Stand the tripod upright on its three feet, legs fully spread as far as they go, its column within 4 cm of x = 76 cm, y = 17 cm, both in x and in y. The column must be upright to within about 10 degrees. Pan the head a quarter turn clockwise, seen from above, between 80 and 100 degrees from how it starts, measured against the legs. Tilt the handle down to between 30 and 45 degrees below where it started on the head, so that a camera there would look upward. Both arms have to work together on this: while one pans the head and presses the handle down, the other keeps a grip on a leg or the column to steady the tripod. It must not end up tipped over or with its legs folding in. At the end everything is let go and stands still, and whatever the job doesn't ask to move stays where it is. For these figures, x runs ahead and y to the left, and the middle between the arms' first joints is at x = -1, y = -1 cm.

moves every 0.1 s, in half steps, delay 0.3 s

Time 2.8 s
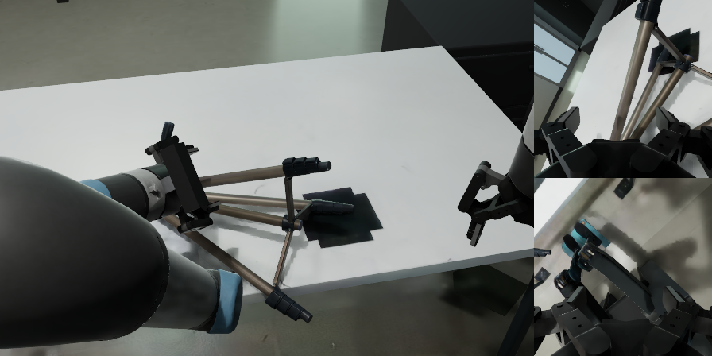C540 R572626367499600502584502446085 L477656438544542579536573441085

L499526492519508505500
L499524492515506507500
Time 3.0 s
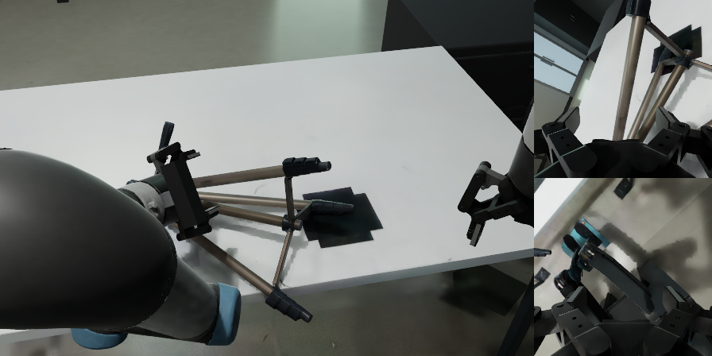C540 R572626367499600502584502446085 L477658438545536582533578447085

L497520491513504504500
L497516491510502504500
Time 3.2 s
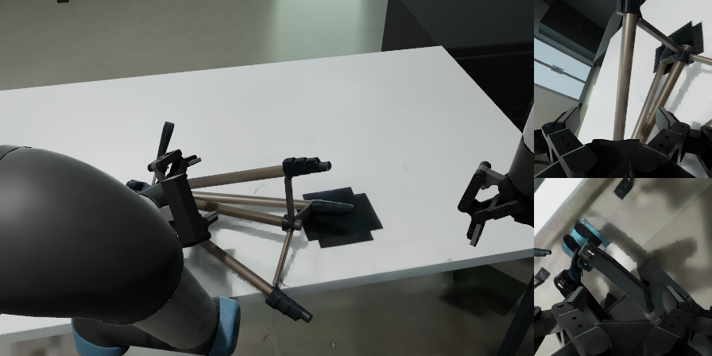C540 R572626367499600502584502446085 L477660438547532583530582452085

L497512493
L499510496
